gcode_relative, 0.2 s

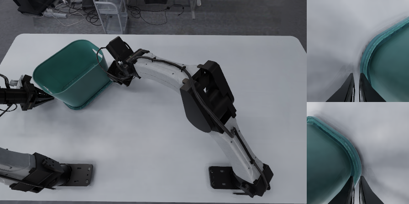R 393 179 31, 19 60 -78, -25 -74 -63, 10. L 300 448 24, 37 -48 -80, 48 -63 61, 10. Camera 56 -8 555, 39 1 -92, 2 -100 0

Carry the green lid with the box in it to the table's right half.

T1 G91 G1 X0.0 Y0.0 Z0.0 A0.0 B0.0 C0.0 S9.0
T2 G91 G1 X0.5 Y0.0 Z0.1 A0.0 B0.0 C0.0 S10.2
